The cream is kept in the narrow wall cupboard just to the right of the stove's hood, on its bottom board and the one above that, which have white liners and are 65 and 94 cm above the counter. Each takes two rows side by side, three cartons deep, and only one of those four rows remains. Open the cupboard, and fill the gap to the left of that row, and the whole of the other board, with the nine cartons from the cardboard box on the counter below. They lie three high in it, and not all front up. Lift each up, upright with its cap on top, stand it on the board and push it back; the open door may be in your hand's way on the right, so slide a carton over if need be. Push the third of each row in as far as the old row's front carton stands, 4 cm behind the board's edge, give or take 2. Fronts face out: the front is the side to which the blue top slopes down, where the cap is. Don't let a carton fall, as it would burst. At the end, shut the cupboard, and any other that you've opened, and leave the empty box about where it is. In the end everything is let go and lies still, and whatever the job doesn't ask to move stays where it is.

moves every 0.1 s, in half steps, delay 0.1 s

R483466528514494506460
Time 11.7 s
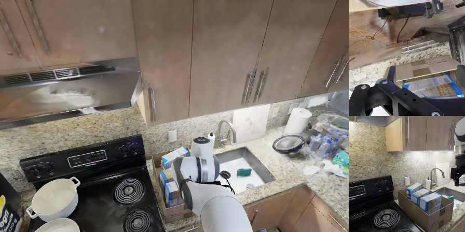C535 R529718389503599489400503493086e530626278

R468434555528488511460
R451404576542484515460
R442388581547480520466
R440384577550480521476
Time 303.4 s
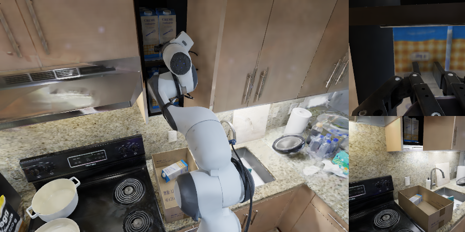C535 R490561492485509598401498485026e526615333

R485520552495500495500
R485520550495500495500
R485522552493500496500
R483522552493498496500
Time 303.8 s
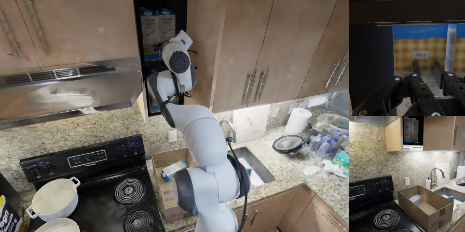C535 R490561494485509599401498485026e524616337

R485524550493498496500
R487524543492500494500
R487524537494500493500
R489526534492500494500
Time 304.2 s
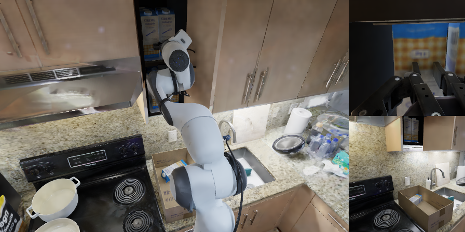C535 R489560497485508599401498485026e523616339

R490526532492500494500
R490526530492500494500
R490526530492500494500
R490526530492500494500
R490526530492500494500
R500526494492500494500
R509526458492500494500
R521526413493500496500
R533528372491498498500
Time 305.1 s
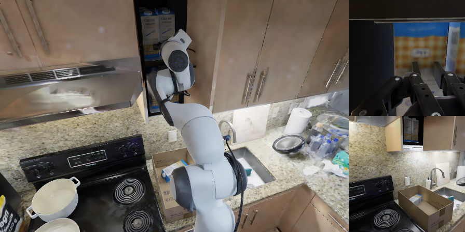C535 R490560494486508599401500486026e525616334

R534558355484498500500
R532594354476500503500
R523644381466502503500
R518678408458506505500
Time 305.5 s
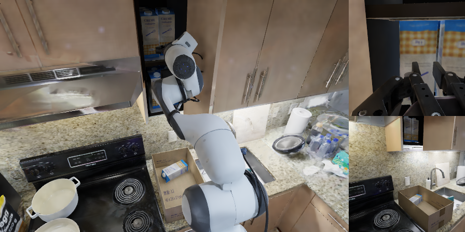C535 R494563474486512598401499486026e532614318

R511698437455508508500
R510702456455510510500
R510700468456510512500
R511696472458512512500
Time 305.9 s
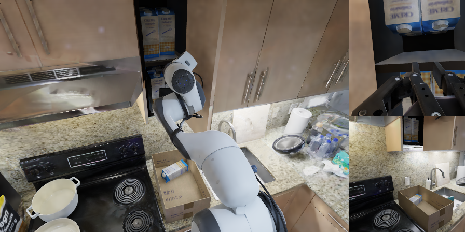C535 R493588467487529595401492489026e536616306

R513690473458512514500
R513686473460512513500
R514684475460512513500
R514682475460512513500
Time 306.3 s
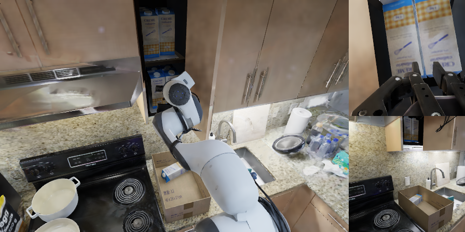C535 R493613465489544589401485496026e537617302

R514680475461514515500
R513678473461514515500e490502488
R513676472461514515500
R511674472461514515500
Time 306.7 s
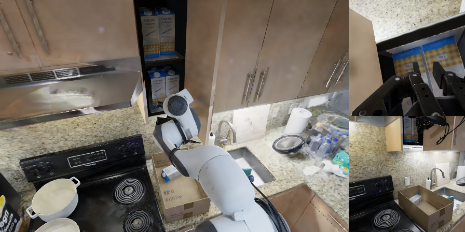C535 R493638463491558581402479504026e536617301

R510674476463514515540
R507674481463516515540
R504674491463516515540
R500670500464516514540
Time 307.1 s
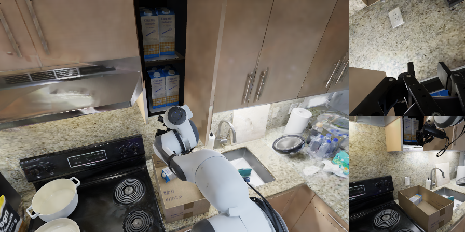C535 R493662460492570571404475514048e535616304

R494668514467518515537
R489664528469518515528
R487664537471520514518
R485662544471520514509
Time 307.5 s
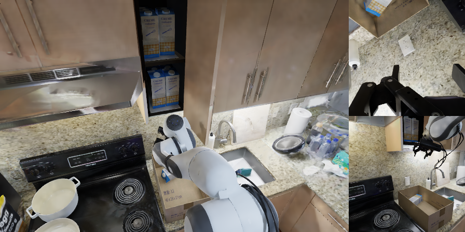C535 R492686461493579560407473525085e531615313

R488662547473522514500
R489660551474522511500
R495658555476524511500
R500656560476524511500
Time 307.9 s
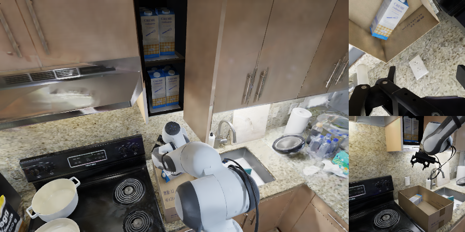C535 R490710466494586551411472537086e525615329

R505658561477526508500
R508658564477528506500
R509660564479530506500
R512660565480530503500
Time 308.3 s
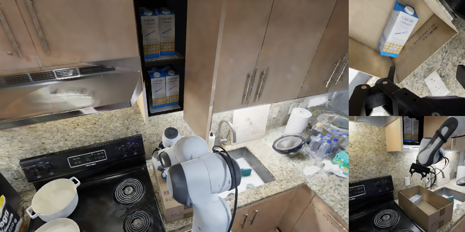C535 R491732472497591542417474550086e520619347

R514660565482532501500
R516662566483536499500
R513652577480540495500
R508642587478544489500
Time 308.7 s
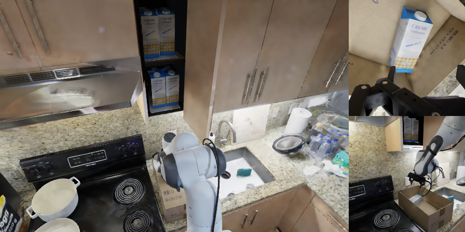C535 R493755479502594534427478565086e514629365

R501602591473544487500
R495566593470544483500
R495534570478532487500
R496516547485520492500
